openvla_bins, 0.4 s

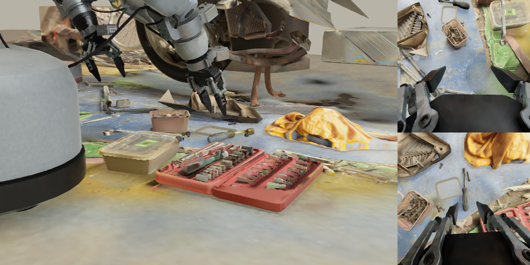R 44 -54 1074, 33 78 53, 69 19 -70, 45. L -235 -147 1212, 43 90 -2, -49 22 -84, 100. Camera 313, 0 -97 -26

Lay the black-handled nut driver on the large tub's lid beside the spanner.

125 132 133 124 127 131 111 125 124 136 128 128 128 254
